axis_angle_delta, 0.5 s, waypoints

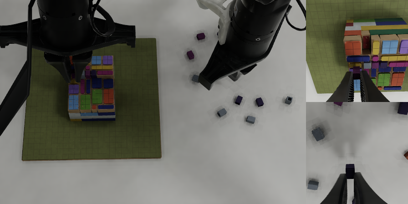R 313 -143 46, -1 1 -100, 68 -73 -1, 6. L 298 82 73, -17 1 -98, -1 -100 -1, 6. Camera -22 14 680, 41 -6 -91, -4 -100 4

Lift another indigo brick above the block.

right position: 0.0 0.0 0.0; gripper: 0.1
left position: 0.4 -0.2 -0.5; rotation: -0.56 -0.83 0.02 0.7; gripper: 0.2
